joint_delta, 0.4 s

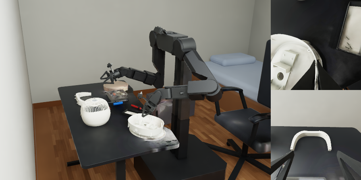R joints 3 6 -3 -114 -4 0 41, 438 -240 141, 94 -3 -34, -2 -100 3, 99. L joints -3 -59 -34 120 33 10 -49, 313 278 56, 53 -15 -83, -56 -80 -22, 3. Camera 908 1746 802, -32 -88 -34, -94 35 0

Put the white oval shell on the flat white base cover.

R502498502500503499498499 L488508496494494503502497
